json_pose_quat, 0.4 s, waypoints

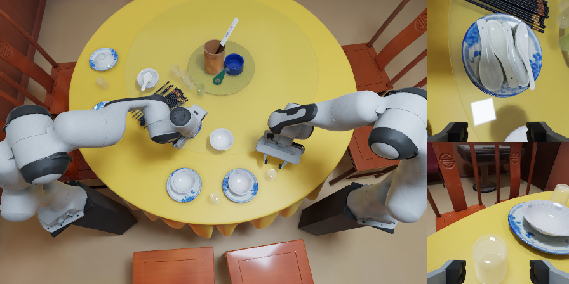R 166 -259 81, -73 29 -63, 35 94 2, 57. L 283 107 179, 26 -6 -96, 77 -59 24, 51. Camera -225 -5 1264, 39 2 -92, 1 -100 -1
{"right": {"position": [0.166, -0.259, 0.081], "rotation": [0.423, -0.157, -0.888, -0.086], "gripper": 0.057}, "left": {"position": [0.283, 0.107, 0.179], "rotation": [0.084, 0.885, 0.447, 0.104], "gripper": 0.051}}

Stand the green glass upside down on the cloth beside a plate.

{"right": {"position": [0.182, -0.235, 0.125], "rotation": [0.356, -0.096, -0.927, -0.068], "gripper": 0.053}, "left": {"position": [0.290, 0.178, 0.188], "rotation": [-0.002, 0.842, 0.525, 0.125], "gripper": 0.059}}
